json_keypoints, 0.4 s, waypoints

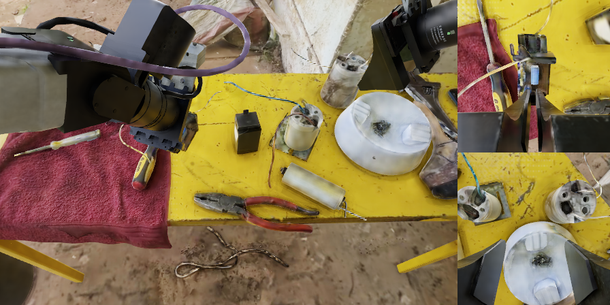R 408 -255 145, 47 49 -73, 72 -69 0, 71. L 325 83 75, 51 -21 -83, -37 -93 1, 6. Camera 37 17 479, 54 -5 -84, -5 -100 3
{"right": {"points": [350.9, -313.1, 233.4, 374.8, -223.0, 145.1, 440.4, -286.1, 145.4]}, "left": {"points": [263.4, 108.5, 174.4, 320.1, 70.6, 74.8, 329.8, 95.1, 74.5]}}

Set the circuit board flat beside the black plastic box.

{"right": {"points": [351.6, -315.4, 236.3, 373.8, -221.9, 151.2, 441.8, -282.9, 150.9]}, "left": {"points": [276.4, 75.2, 158.5, 337.1, 40.6, 60.5, 344.3, 59.2, 60.4]}}
